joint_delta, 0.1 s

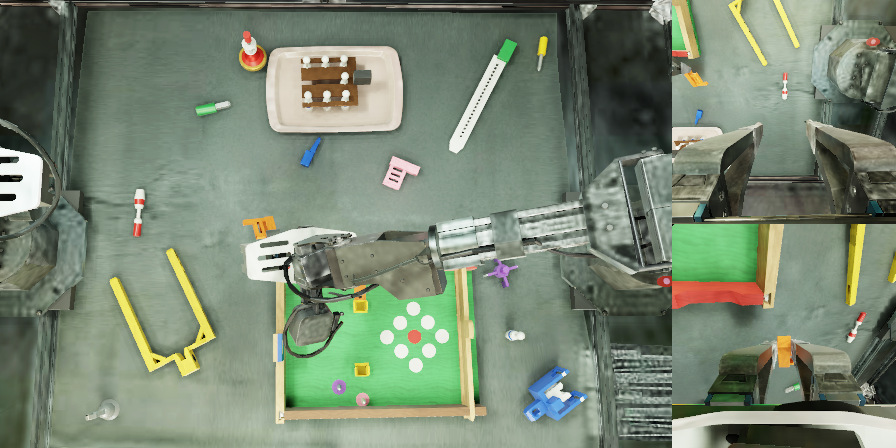R joints 6 23 1 -22 43 -77, -1 69 92, 21 43 -88, -17 90 40, 12. L joints -2 -31 8 0 112 88, 1 294 339, 0 0 -100, 0 100 0, 36. Camera -116 -4 858, 18 -2 -98, 0 -100 2

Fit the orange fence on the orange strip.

R511455556535444580488 L500500500500500500501
